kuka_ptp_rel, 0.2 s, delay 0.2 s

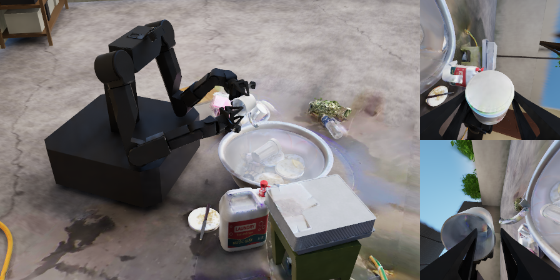R joints -20 13 34 -96 -112 -8 18, 469 35 421, 59 80 11, 9 7 -99, 42. L joints 19 3 -2 117 72 54 -53, 477 78 456, 72 -65 -23, 16 -16 97, 75. Camera 871 -1465 1331, -28 78 -56, 94 34 0

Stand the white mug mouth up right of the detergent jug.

L: GRIP(34.8)
